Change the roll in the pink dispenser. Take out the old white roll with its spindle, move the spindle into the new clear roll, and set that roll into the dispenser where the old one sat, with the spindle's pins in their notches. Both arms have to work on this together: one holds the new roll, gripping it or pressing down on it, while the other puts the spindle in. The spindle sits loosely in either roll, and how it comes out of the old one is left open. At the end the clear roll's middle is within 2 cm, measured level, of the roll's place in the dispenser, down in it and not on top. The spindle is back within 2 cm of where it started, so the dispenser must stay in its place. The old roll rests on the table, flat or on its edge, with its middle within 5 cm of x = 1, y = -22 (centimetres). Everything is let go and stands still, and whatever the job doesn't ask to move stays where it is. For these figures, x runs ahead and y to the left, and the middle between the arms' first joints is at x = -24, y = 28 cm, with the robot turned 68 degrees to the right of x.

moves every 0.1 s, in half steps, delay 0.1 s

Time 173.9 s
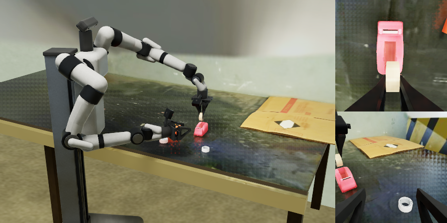C519 R525668679588500547547500412063e398661633 L547676741500600501408499539017e467590768

L502514500
L502514500500502500490
L502508500
L502504498
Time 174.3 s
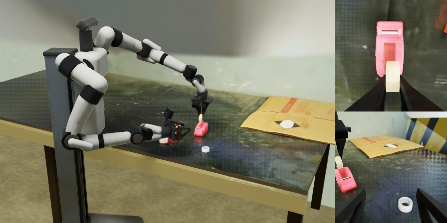C519 R525668679588500547547500412063e398661633 L547678741499600501408499540017e468591767

hold
hold
hold
hold
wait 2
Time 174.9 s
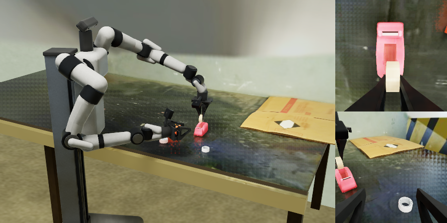C519 R525668679588500547547500412063e398661633 L547678740500600501408499540017e468592767

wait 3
L502504498
L504508498
L504510496
L502510496
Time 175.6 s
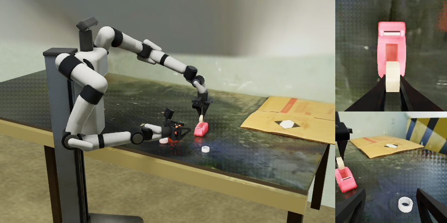C519 R525668679588500547547500412063e398661633 L548679740500600501408499540017e468592767

L500510496
L500510498
L498510500
L498512500
